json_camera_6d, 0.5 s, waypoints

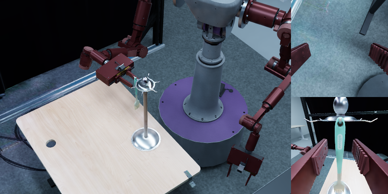R -52 -65 1842, 74 53 -42, -68 54 -50, 37. L 471 416 2125, -25 90 36, -86 -38 35, 92. Base. Camera 1654, 0 -68 -73
{"right": {"position": [-0.052, -0.065, 1.842], "rotation": [0.034, -0.656, -0.754, -0.675, 0.541, -0.501], "gripper": 0.037}, "left": {"position": [0.471, 0.416, 2.125], "rotation": [-0.455, 0.224, -0.862, -0.855, -0.380, 0.353], "gripper": 0.092}, "base": [0.000, 0.000, 0.000]}

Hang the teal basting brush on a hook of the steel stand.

{"right": {"position": [-0.077, -0.097, 1.843], "rotation": [0.032, -0.654, -0.756, -0.672, 0.546, -0.501], "gripper": 0.037}, "left": {"position": [0.471, 0.416, 2.125], "rotation": [-0.455, 0.225, -0.862, -0.855, -0.380, 0.352], "gripper": 0.092}, "base": [0.000, 0.000, 0.000]}
